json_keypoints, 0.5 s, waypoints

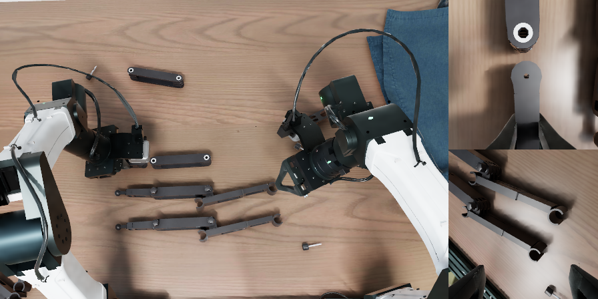R 245 -93 140, -6 50 -87, 47 -75 -47, 59. L 320 246 28, 0 -34 -94, -100 -2 1, 13. Camera 30 19 907, 34 1 -94, -2 -100 -2
{"right": {"points": [251.9, -152.7, 243.9, 226.1, -63.3, 158.5, 262.9, -122.6, 121.8]}, "left": {"points": [320.1, 287.3, 140.9, 302.9, 246.1, 28.3, 336.4, 246.8, 27.9]}}

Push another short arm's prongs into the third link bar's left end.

{"right": {"points": [284.2, -74.7, 181.6, 247.2, 18.8, 105.1, 316.4, -9.1, 78.6]}, "left": {"points": [320.1, 287.3, 140.9, 309.7, 246.3, 28.2, 329.7, 246.6, 28.0]}}
